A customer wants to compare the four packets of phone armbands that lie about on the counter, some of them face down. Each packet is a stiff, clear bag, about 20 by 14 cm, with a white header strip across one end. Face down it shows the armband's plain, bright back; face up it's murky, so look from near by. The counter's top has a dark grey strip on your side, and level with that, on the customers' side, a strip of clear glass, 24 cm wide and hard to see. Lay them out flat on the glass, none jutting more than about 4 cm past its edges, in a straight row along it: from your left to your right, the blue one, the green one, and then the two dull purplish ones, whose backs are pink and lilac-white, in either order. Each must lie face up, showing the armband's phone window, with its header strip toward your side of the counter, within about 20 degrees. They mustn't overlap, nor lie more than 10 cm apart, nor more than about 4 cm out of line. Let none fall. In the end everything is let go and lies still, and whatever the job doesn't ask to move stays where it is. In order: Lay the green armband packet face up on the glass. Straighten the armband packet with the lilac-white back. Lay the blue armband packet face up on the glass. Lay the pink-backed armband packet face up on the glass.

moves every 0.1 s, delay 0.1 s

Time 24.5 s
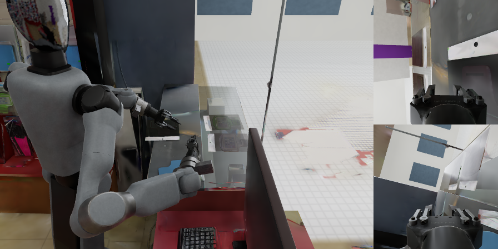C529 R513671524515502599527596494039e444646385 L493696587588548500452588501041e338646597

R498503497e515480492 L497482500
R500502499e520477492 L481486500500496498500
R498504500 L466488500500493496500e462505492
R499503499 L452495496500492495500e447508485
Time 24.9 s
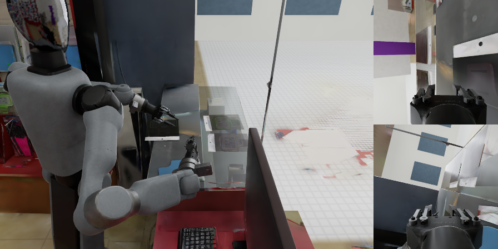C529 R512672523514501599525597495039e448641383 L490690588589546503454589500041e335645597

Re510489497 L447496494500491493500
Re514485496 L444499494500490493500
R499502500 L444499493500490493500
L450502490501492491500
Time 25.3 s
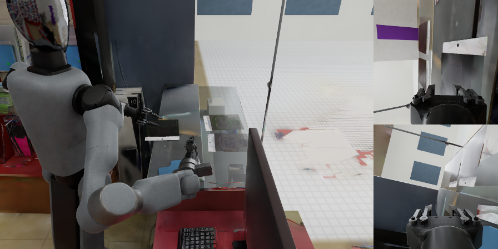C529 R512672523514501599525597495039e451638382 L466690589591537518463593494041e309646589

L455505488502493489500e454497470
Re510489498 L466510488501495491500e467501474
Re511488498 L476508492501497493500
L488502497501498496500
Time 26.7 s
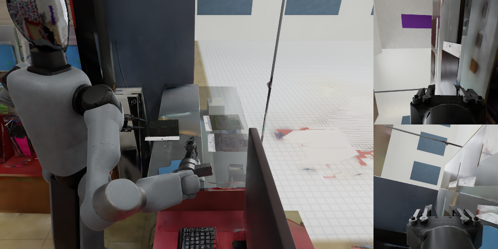C529 R512672523514501599525597495039e454634381 L450691585595515529486599495041e292647577

L511528505504500485500
L515524507503499490486e519533487
L517518511502499497486e518525491
L516504511501499498484
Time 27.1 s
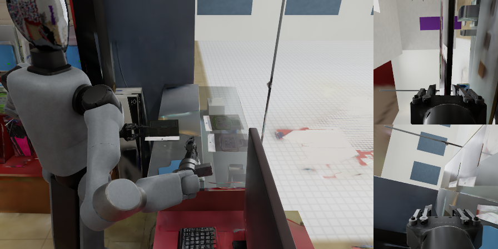C529 R512672523514501599525597495040e454634381 L456699585596497528503600499034e298658573

L512503508500499499491
L506501504500500499474
L502499503500500500478
L500500503500499500488
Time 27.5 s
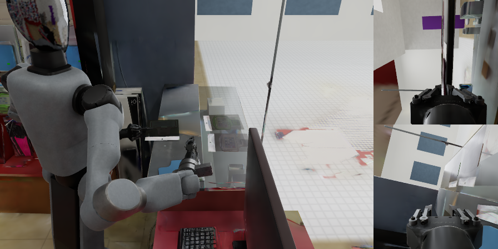C529 R512672523514501599525597495039e454634381 L461699587596495528505600500013e302662572

L500500503
hold
L500501502
hold
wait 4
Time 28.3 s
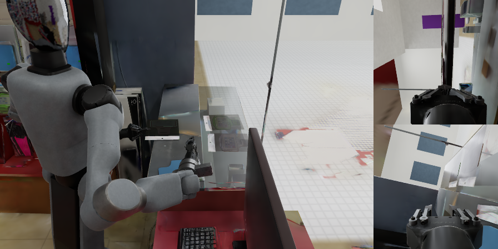C529 R512672523514501599525597495040e454634381 L461699588596495529505600500002e302662572

L502495500
L504490500500501500499
L511481494501506499499
L517474489502510498500
L527469480503516496499
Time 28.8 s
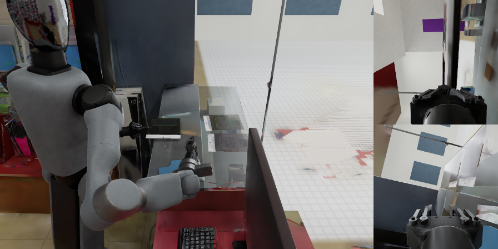C529 R512672523514501599525597495039e454634381 L464695586597495524506600499002e304661574

L533467472504522495499
R496500497501497502500e508492499 L539469468504527496499
R492499494502495504500e512488499 L541472467503530497499e543503519
R485499492503490506500 L538476473503527498499e547504516
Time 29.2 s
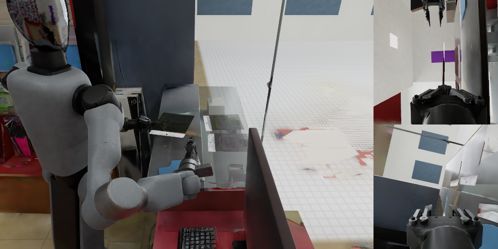C529 R511671523513500599524597497040e455633381 L476684574599489494511599500002e312659581

R480496490504486507500 L534480481502523499499
R485496493502489505500e528478502 L524488489502516500500
R490497496501492503500e529475503 L517492494502510500500
R492499499500495501500 L507500498501505501500
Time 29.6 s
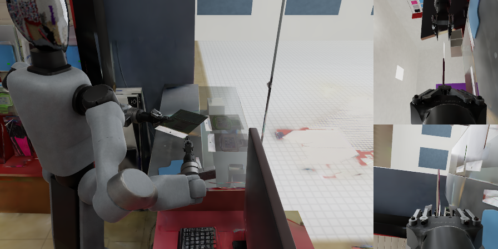C529 R504669520496495600515599506040e463627381 L491674563590487459513599498002e331659587

R498502499 L503499500
hold
hold
hold
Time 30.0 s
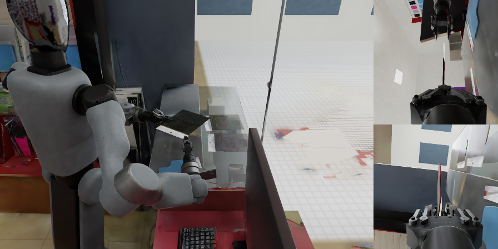C529 R502669519493495600514599506040e467624382 L492674562589488456513599498002e334659588

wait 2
R500500507
R499500514
R497498525501499500491e525499510
R496497532501499500491e531500514
R493498536500498500486
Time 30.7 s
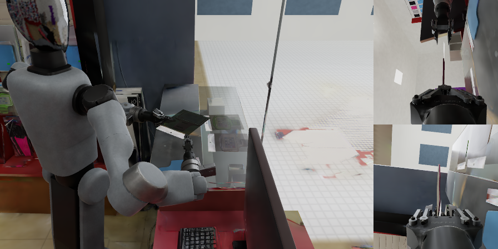C529 R503670526494495600514599506035e472625384 L492674562589488456513599498002e334659588

R493498535500499501491
R495497528501499500491
R495497521501499500495
R498498512500500500476
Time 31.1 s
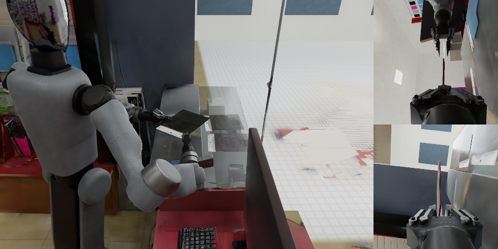C529 R501670538494495600514599506023e481627389 L492674562589488456513599498002e334659588

R498498506500499500478
R498499503500499500488
R499499502
R499499501
